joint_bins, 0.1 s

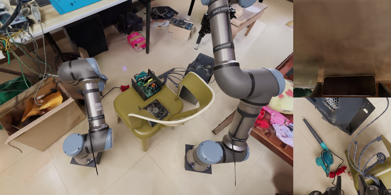R joints -77 -116 -38 -117 107 87, 636 -333 656, -6 29 -96, -98 -19 0, 30. L joints -68 -151 -97 -54 143 53, 482 589 17, -52 67 -52, -79 -61 0, 87. Camera -187 -35 1225, 52 2 -85, 5 -100 1

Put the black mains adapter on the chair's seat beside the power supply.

128 128 128 128 128 128 88 128 128 128 128 128 128 255
